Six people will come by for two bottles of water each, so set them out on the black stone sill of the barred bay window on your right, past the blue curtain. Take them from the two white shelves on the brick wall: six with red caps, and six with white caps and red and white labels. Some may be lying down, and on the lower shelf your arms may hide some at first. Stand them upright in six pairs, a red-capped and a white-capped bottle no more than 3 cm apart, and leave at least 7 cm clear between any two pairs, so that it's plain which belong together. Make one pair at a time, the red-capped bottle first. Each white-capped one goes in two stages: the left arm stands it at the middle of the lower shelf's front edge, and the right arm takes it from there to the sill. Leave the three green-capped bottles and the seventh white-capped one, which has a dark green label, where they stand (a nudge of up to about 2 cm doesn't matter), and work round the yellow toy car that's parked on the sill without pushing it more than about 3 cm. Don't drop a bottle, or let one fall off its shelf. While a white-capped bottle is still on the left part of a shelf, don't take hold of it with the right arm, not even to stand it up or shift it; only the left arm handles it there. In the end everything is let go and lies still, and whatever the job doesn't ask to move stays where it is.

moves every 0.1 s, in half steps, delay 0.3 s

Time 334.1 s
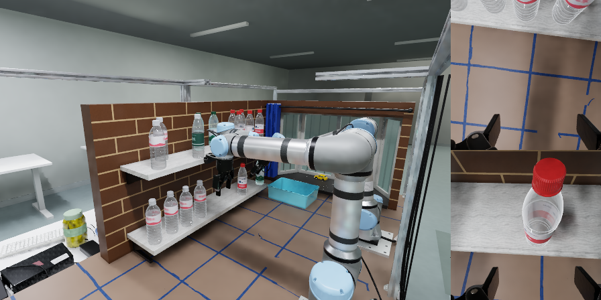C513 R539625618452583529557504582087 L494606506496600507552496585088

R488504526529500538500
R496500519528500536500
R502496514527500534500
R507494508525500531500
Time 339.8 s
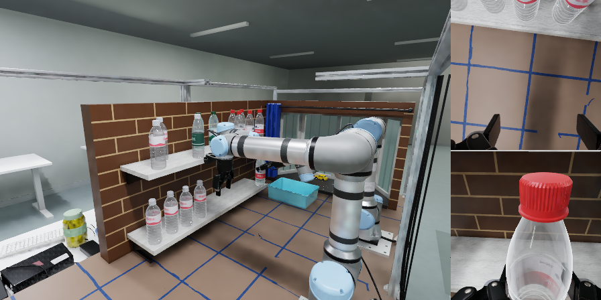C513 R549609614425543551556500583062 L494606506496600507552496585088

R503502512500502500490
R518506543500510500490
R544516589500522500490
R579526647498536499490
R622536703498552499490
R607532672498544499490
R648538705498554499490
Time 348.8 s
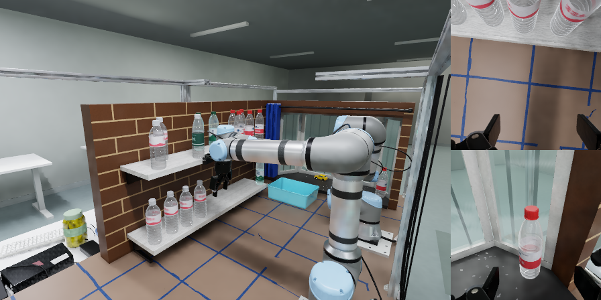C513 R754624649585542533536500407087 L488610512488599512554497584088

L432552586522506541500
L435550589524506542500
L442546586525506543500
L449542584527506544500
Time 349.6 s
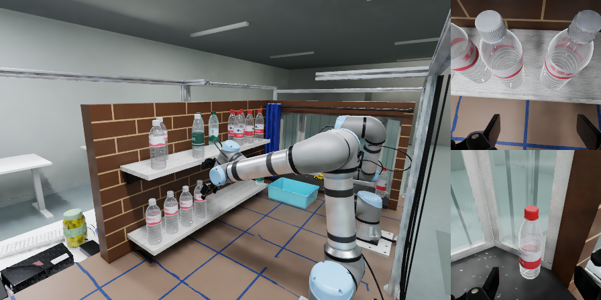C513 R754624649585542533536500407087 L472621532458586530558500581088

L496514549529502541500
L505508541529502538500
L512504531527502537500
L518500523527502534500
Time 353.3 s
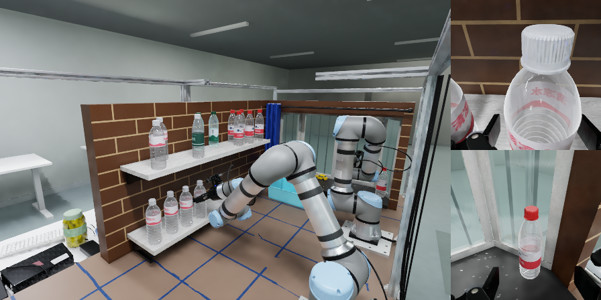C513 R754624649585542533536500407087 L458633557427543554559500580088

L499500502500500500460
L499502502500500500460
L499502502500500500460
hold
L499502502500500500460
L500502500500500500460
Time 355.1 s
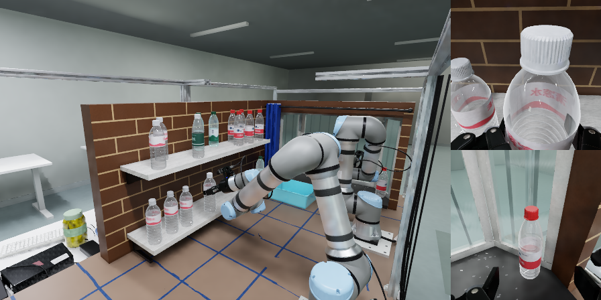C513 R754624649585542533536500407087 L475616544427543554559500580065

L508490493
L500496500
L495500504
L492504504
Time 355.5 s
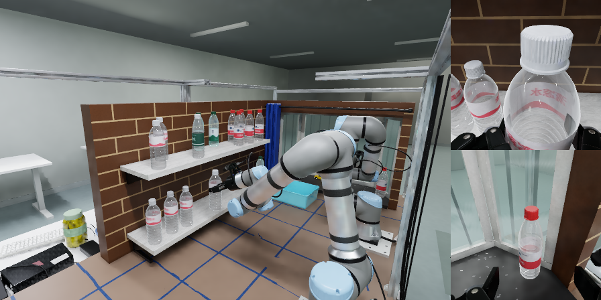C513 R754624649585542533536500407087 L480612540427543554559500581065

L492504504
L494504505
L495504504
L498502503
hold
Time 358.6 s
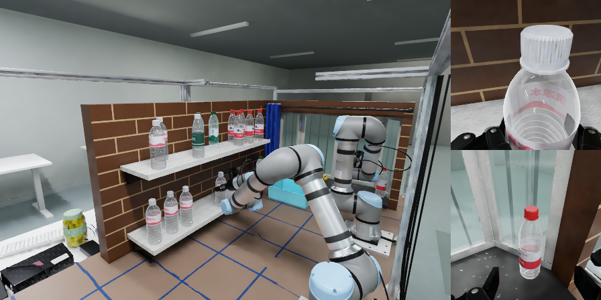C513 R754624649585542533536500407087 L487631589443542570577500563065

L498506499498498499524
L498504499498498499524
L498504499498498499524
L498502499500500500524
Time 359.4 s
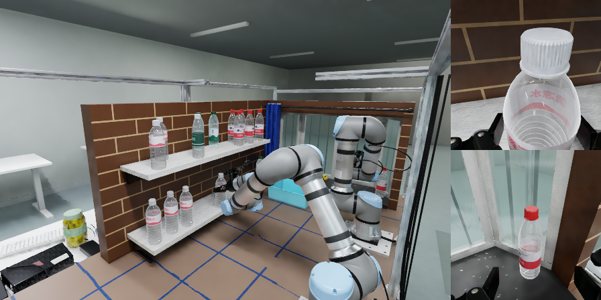C513 R754624649585542533536500407087 L487633589442543569577500564088

L597400385
L576424409
L578422406
L556446434
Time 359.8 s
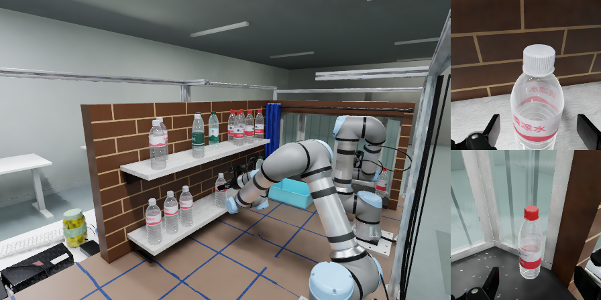C513 R754624649585542533536500407087 L495623579442543569577500564088

L539462454
L523478472
L512488484
L506494492
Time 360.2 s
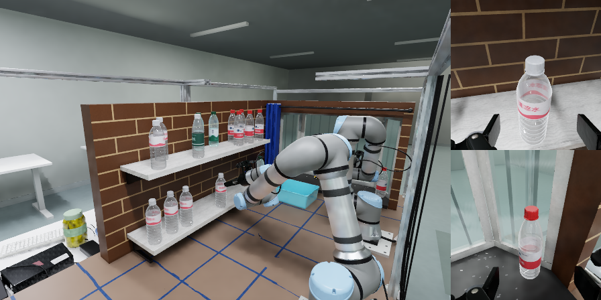C513 R754624649585542533536500407087 L504615569442543569577500564088

L502498497
hold
hold
hold
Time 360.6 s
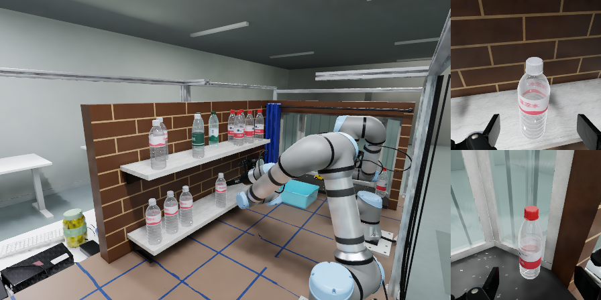C513 R754624649585542533536500407087 L505613567442543569577500564088

hold
hold
hold
hold
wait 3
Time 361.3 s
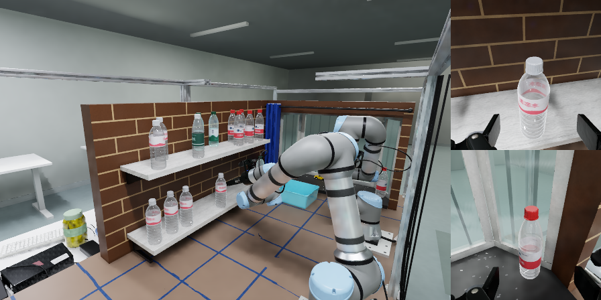C513 R754624649585542533536500407087 L505614567442543569577500564088

hold
L491502496498496499500
L465512484498484496500
L426528468496466492500
L386542446495444489500
L351554423497424488500
L328556399495408489500
L319552378496398495500
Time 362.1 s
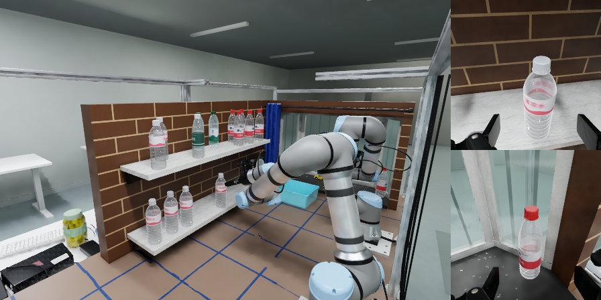C513 R754624649585542533536500407087 L500616565437545564571499570088

L324544364497394500500
L341532359498398506500
L363518365499408512500
L392508384499422514500
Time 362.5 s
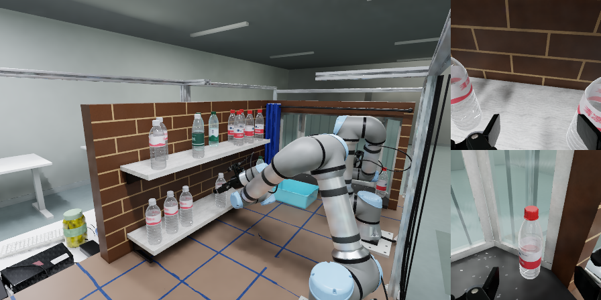C513 R754624649585542533536500407087 L479622553420549535539498592088

L422500411499442514500
L451498442499462512500
L473498466500478507500
L487500481499488504500
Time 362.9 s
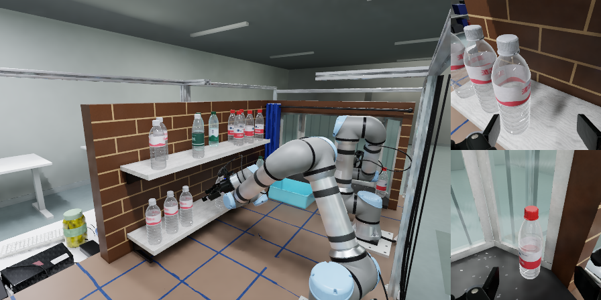C513 R754624649585542533536500407087 L464625539411546506507500600088

L494500491
L498500496
hold
hold
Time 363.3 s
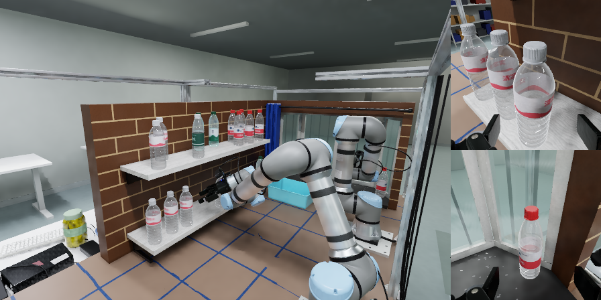C513 R754624649585542533536500407087 L460624534409542495494500600088

R494500508499498502500
R474502528499490502500
R444502560499478502500
R401502598499462502500
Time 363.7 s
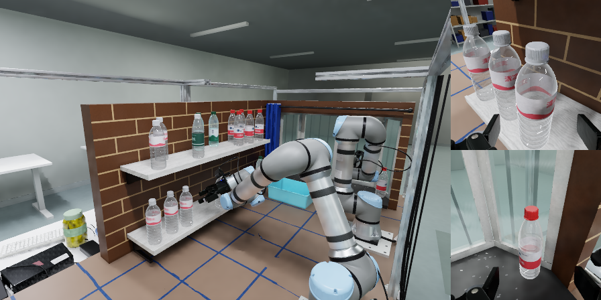C513 R754624649585542533536500407087 L459624533409542494493500600088

R350504633498446503500
R295504665498430503500
R325504635498442503500
R279504643498432503500
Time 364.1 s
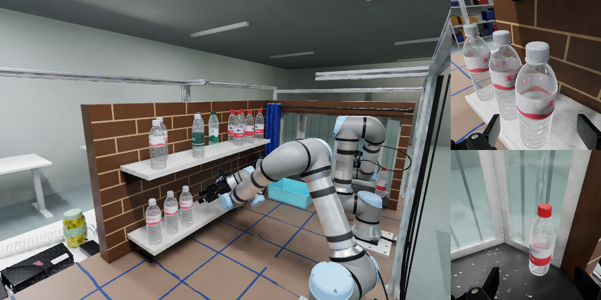C513 R746625657580543541545500411087 L459624533409542494493500600088

R225504646498420503500
R267504615498434503500
R204504613498420503500
R275502578498440503500
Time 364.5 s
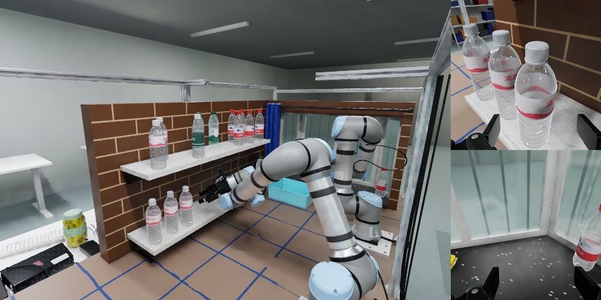C513 R722625675566545561568500427087 L460624533409542494493500600088

R201504574496424502500
R267502550499442502500
R184502539499422502500
R253502523499440502500
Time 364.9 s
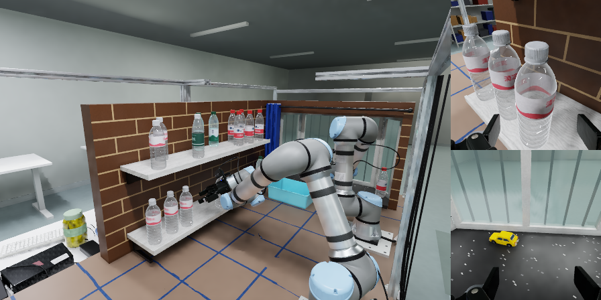C513 R690626688544546577587500450087 L460624533409542494493500600088

R166502499499420502500
R239500490500438500500
R157500457500420500500
R236500458500438500500
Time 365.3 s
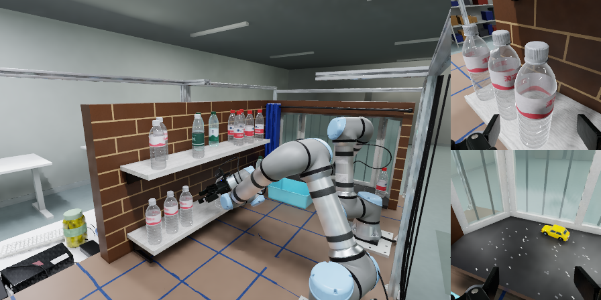C513 R661626692523547585596500474087 L459624533409542494493500600088

R159500414500420500500
R238500425500438500500
R304500439500454500500
R247500392502438501500
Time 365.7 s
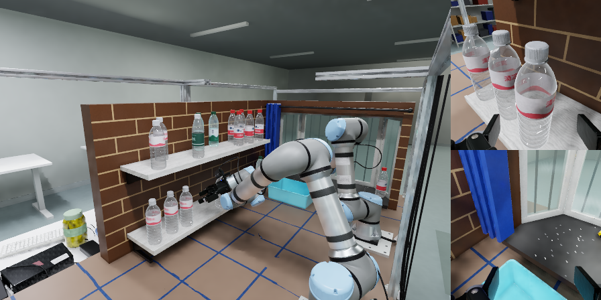C513 R621626689494547588600501506087 L460624533409542494493500600088

R303498410502452501500
R219498346502430501500
R277498372502444501500
R220496307502426501500
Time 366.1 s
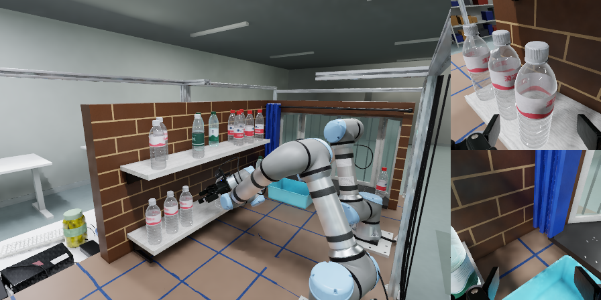C513 R595626680476547585596501527087 L460624533409542494493500600088

R289498345502442501500
R247496283502428501500
R313498329502446501500
R284496270503434502500
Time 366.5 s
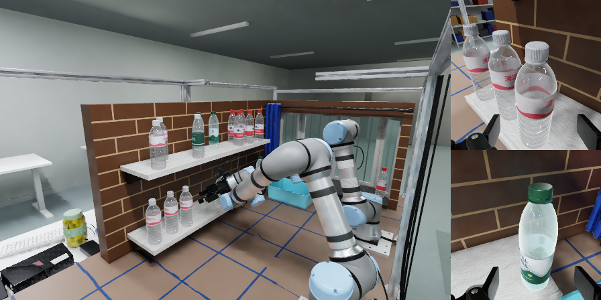C513 R565626663454546576586501551087 L460624533409542494493500600088

R341496322502450501500
R321496270503438502500
R368496324503454502500
R357496282503446502500
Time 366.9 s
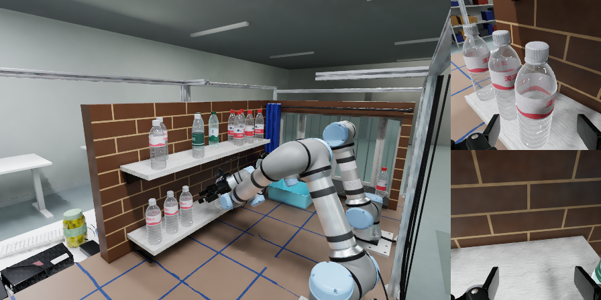C513 R536626637434545560567501574087 L460624533409542494493500600088

R360494261503442502500
R390496305502454504500
R399496302502454504500
R420496325500460503500
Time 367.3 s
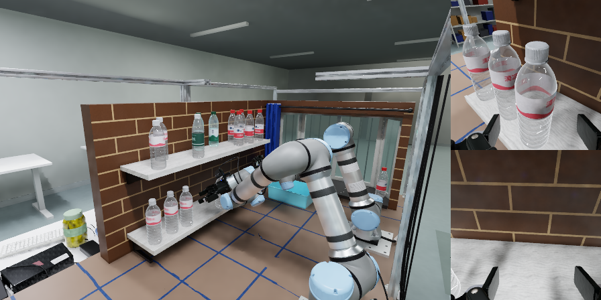C513 R518625613422544544549500587087 L460624533409542494493500600088

R439496356502468501500
R458496398502478501500
R476498438500486500500
R486500468500494500500
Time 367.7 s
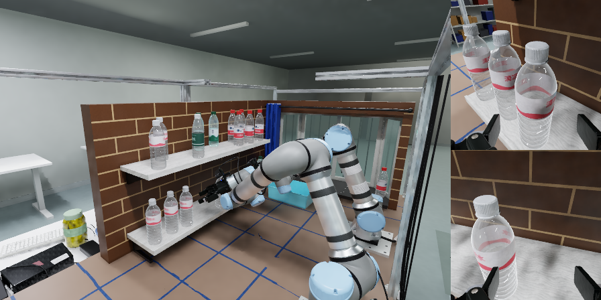C513 R506625590414543529532500595087 L460624533409542494493500600088

R493500485
R496500492
hold
hold
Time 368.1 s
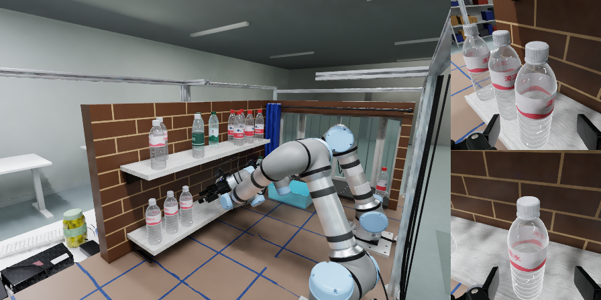C513 R504624582413543525527500596087 L460624533409542494493500600088

hold
hold
hold
R477510508
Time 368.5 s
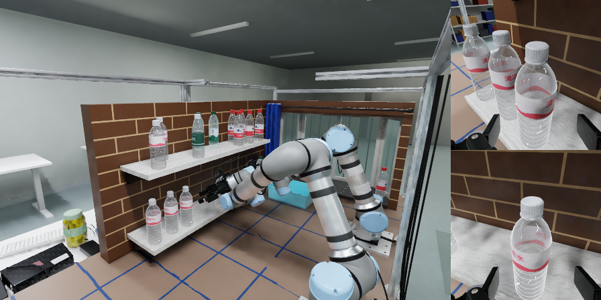C513 R503625582413543525527500596087 L460624533409542494493500600088

R424532519
R376558528
R366566528
R392554523
R431538514
R462522507
R482510504
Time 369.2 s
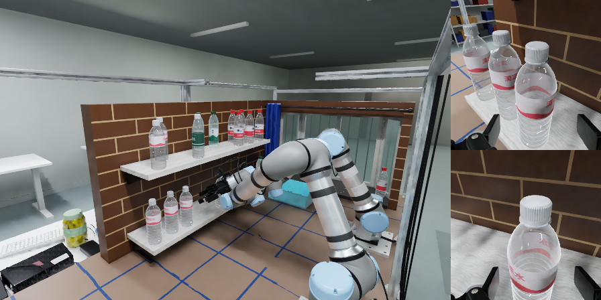C513 R490631585413543525527500596087 L460624533409542494493500600088

R492506501
R496502502
hold
hold
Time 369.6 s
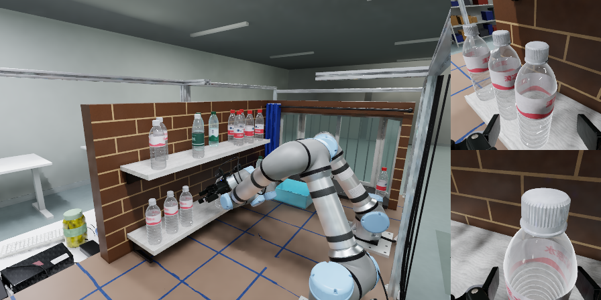C513 R485633586413543525527500596087 L460624533409542494493500600088

hold
hold
R501500498500500500460
R501500498500500500460
R500500500500500500460
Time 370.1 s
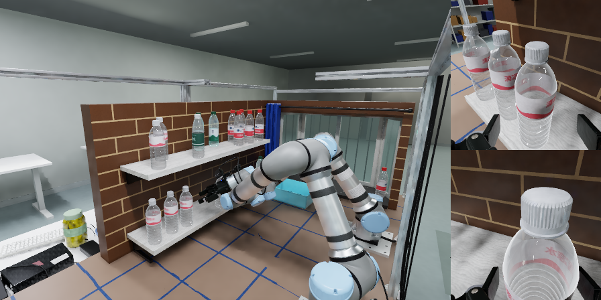C513 R485633586413543525527500596087 L460624533409542494493500600088

hold
R500498500500500500460
R500500500500500500460
R507482498500500500460
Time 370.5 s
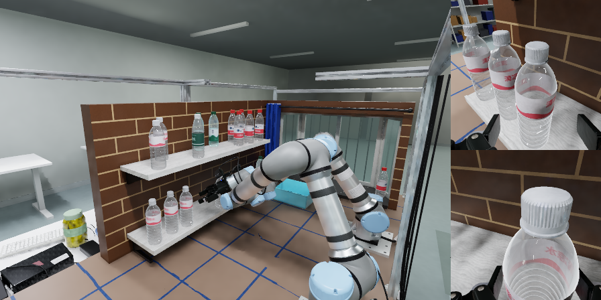C513 R485633586413543525527500596066 L460624533409542494493500600088

R512464497500500500460
R544442487
R573424479
R599414473
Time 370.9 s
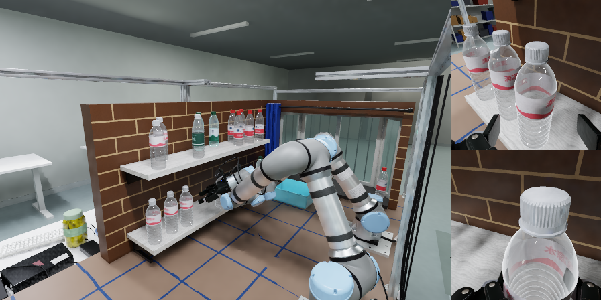C513 R485633586413543525527500596065 L460624533409542494493500600088

R617410469
R625410468
R631408467
R600430474
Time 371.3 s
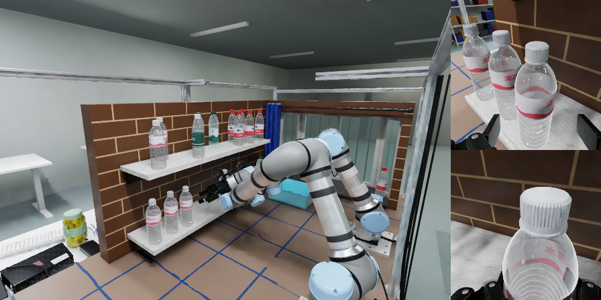C513 R494624583413543524527500596065 L460624533409542494493500600088

R569452484
R539472491
R520484497
R508490499
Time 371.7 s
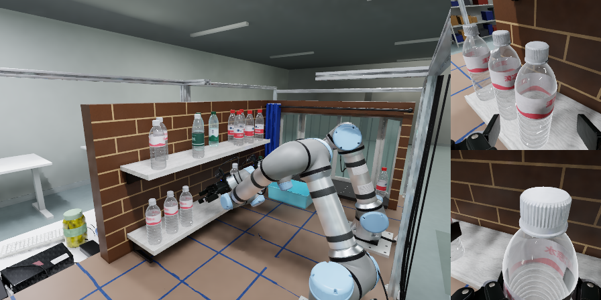C513 R508615579413543524527500596065 L460624533409542494493500600088

R504492501
R502494501
hold
hold
